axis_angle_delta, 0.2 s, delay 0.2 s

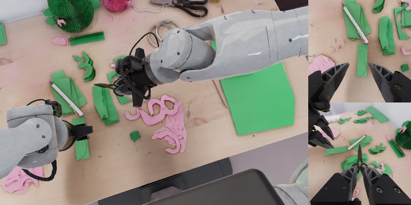R 355 36 97, 20 61 -77, 94 -34 -3, 12. L 274 202 55, 15 -1 -99, -10 -99 0, 52. Camera 103 22 786, 26 -8 -96, -30 -95 0

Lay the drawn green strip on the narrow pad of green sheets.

right position: 3.0 -1.2 0.7; rotation: 0.58 -0.34 0.74 4.2; gripper: 0.0
left position: -0.4 -0.9 -0.5; rotation: -0.20 0.47 -0.86 0.3; gripper: 5.1
